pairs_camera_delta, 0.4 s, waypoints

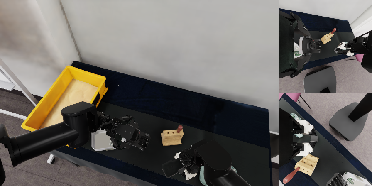R 202 370 959, -1 53 85, -42 -77 47, 30. L -22 202 906, 50 42 76, -38 89 -24, 76. Camera 1058, 0 -53 -84

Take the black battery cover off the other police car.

R: position x=+0 y=+0 z=+0 rotation rx=-0.2 ry=+0.3 rz=+0.1 grip=-1 | L: position x=+50 y=+24 z=-9 rotation rx=+0.2 ry=+15.6 rz=-7.2 grip=-40
